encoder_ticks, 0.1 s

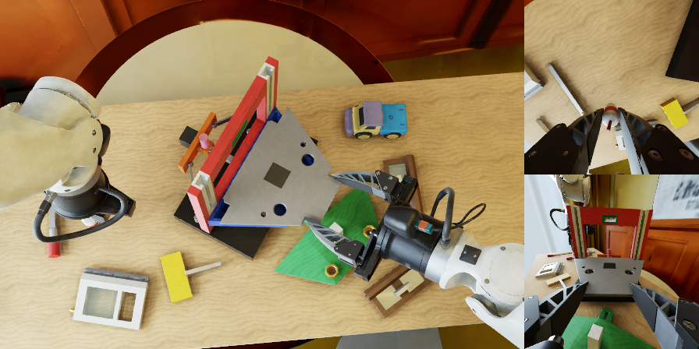R joints -90 -47 40 -71 29 -35 18, 330 -103 169, 57 78 -26, 81 -58 1, 66. L joints 18 -58 36 -69 -113 46 17, 360 225 128, -12 5 -99, -45 -90 0, 22. Camera 110 14 1064, 29 -4 -96, -12 -99 0
1025,1508,2498,1239,2383,1650,2258,66,2256,1389,2459,1258,763,2575,2245,22

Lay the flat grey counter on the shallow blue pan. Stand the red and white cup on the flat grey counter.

1026,1504,2496,1239,2381,1653,2256,25,2256,1389,2459,1258,763,2575,2245,0
